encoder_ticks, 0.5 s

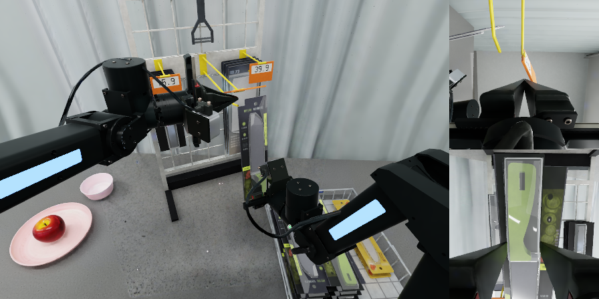R joints 20 97 25 59 3 0, 398 -116 251, 93 29 -22, -30 95 -1, 42. L joints -22 87 72 12 50 91, 358 -32 516, 31 -95 -2, 2 -1 100, 0. Camera -57 3 709, 80 -4 -60, -6 -100 -1
2277,3155,2332,2723,2079,2045,42,1797,3040,2871,2190,2618,3083,0

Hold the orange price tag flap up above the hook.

2328,3135,2336,2700,2128,2060,0,1797,3040,2872,2189,2618,3083,0
